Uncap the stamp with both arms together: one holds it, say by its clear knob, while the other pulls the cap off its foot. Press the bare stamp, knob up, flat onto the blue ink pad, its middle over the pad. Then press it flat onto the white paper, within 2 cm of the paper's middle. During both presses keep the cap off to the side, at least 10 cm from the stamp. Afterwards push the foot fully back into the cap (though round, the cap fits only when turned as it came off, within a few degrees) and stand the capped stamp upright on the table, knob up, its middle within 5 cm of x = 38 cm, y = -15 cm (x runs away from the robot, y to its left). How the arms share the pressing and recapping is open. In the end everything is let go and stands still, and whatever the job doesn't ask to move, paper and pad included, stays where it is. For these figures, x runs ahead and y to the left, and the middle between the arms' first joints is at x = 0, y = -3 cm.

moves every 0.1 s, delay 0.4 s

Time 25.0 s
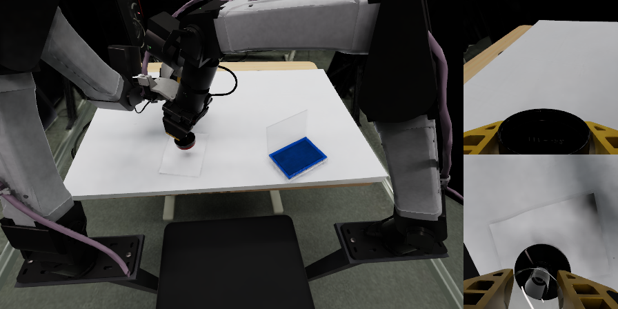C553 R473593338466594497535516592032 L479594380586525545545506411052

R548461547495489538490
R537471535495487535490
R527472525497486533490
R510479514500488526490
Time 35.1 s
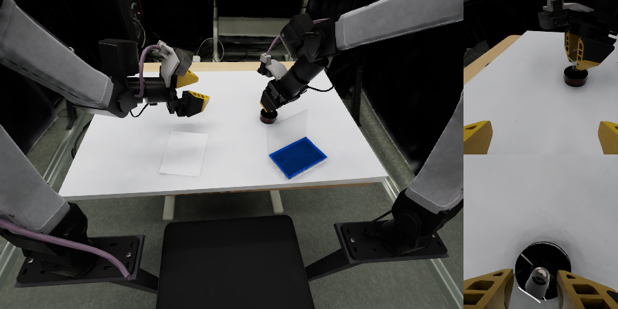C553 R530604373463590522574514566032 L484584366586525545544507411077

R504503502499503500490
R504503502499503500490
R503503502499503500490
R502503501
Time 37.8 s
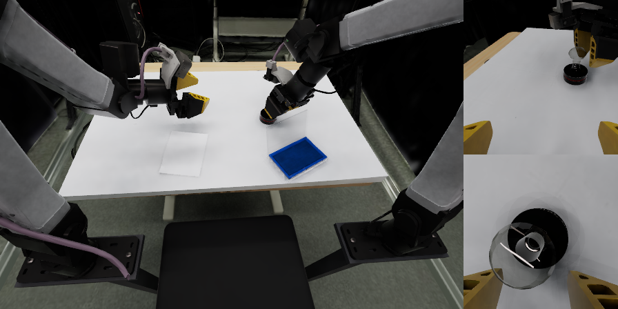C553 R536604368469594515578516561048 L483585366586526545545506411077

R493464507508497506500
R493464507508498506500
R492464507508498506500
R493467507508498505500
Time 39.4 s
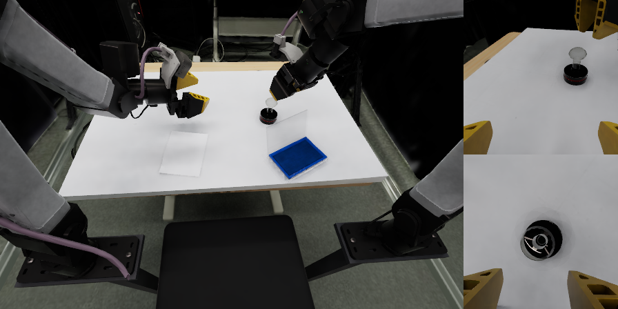C553 R535590370463590522575515564048 L483585367586526545545506411077

hold
hold
hold
hold
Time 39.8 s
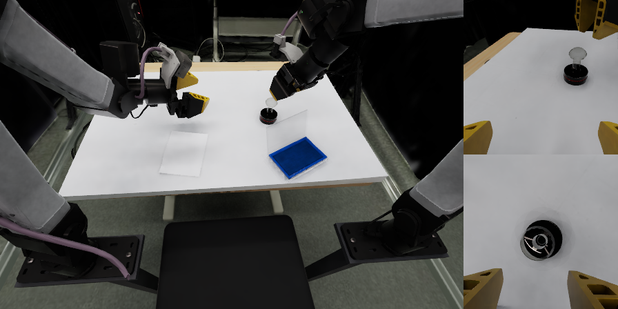C553 R535590370463590522575515564048 L483585367586526545545506411077

hold
hold
hold
hold
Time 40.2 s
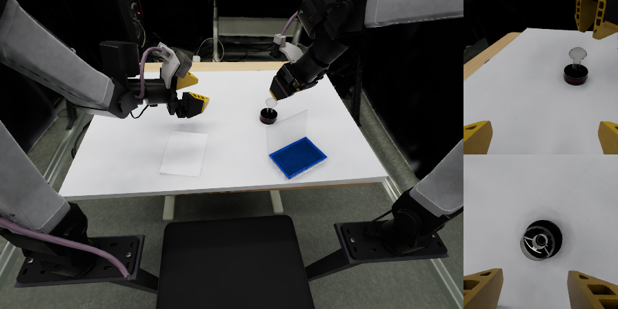C553 R535590370463590522575515564048 L483585367586526545545506411077

done
